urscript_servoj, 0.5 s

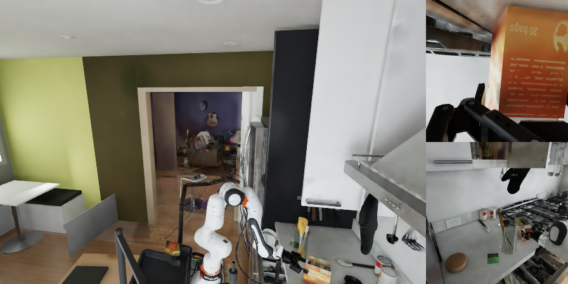R joints 55 7 -47 -148 -143 126 164, 585 -33 84, 89 -39 -22, 38 92 -7, 90. Camera 20 -1106 1117, -2 97 -22, 100 2 0
servoj([0.9537, 0.1180, -0.8205, -2.5872, -2.4893, 2.2067, 2.8624])
rq_move(0)

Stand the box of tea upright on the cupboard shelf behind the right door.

servoj([0.8796, 0.1769, -0.7204, -2.5259, -2.3652, 2.2075, 2.8859])
